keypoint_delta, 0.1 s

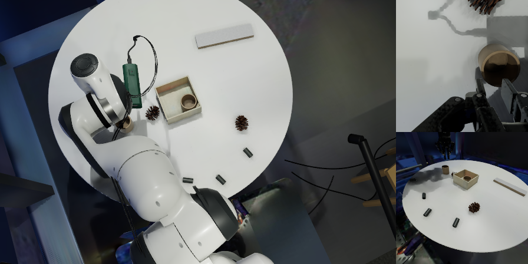R -266 1093 364, 1 100 1, 13 0 -99, 26. Camera 1212, 0 97 25, 100 0 0

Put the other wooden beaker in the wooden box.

R500513501500499496499499505
